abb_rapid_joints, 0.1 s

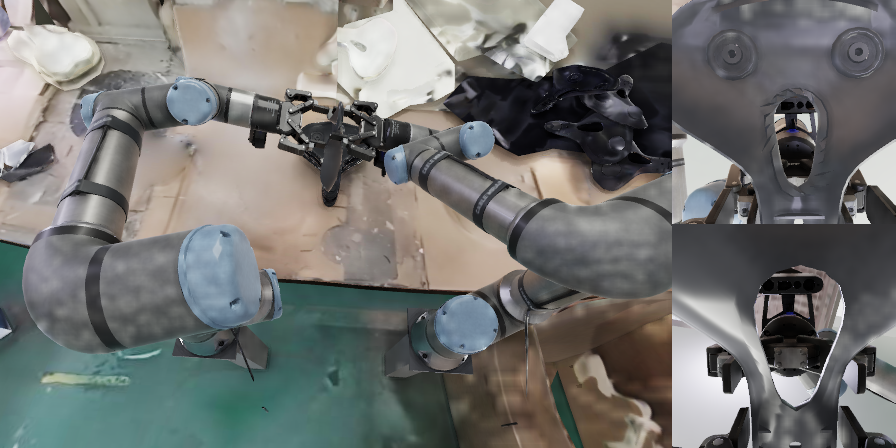R joints -64 -88 -124 -113 209 21, 387 1 367, -4 96 27, -98 1 -18, 62. L joints -74 -77 -117 -118 21 -37, 391 17 344, 4 -96 -28, 98 -2 18, 88. Camera -172 -22 959, 46 1 -89, 6 -100 2
T_ROB_R: MoveAbsJ [-63.6,-88.3,-124.0,-112.7,208.8,20.6], vmax, fine, tool0;
T_ROB_R: g_MoveTo 62.1;
T_ROB_L: MoveAbsJ [-73.9,-76.7,-116.5,-117.5,21.0,-36.7], vmax, fine, tool0;
T_ROB_L: g_MoveTo 87.6;

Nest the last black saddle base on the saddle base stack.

T_ROB_R: MoveAbsJ [-63.2,-88.5,-123.6,-113.2,209.1,20.2], vmax, fine, tool0;
T_ROB_R: g_MoveTo 21.7;
T_ROB_L: MoveAbsJ [-74.3,-76.6,-116.8,-116.4,20.7,-37.6], vmax, fine, tool0;
T_ROB_L: g_MoveTo 47.2;
